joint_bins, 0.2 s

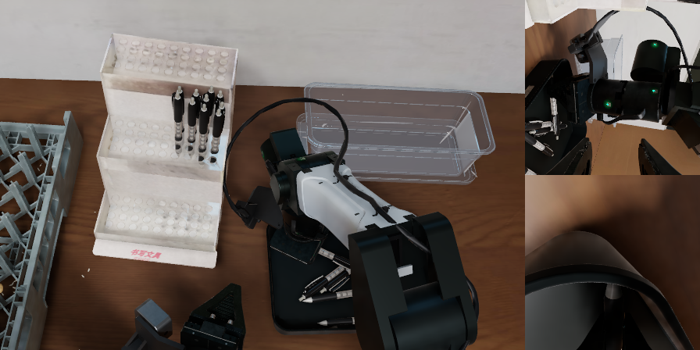R joints 17 127 89 -48 13 -45, 422 -172 18, 12 -19 -97, 85 -48 20, 9. L joints -65 93 28 51 -42 -103, 272 -45 167, 92 -35 -18, 19 -1 98, 28. Camera 2 -7 879, 53 -10 -84, -4 -100 9

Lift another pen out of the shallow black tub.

130 119 132 116 127 143 0 128 128 128 128 128 128 75
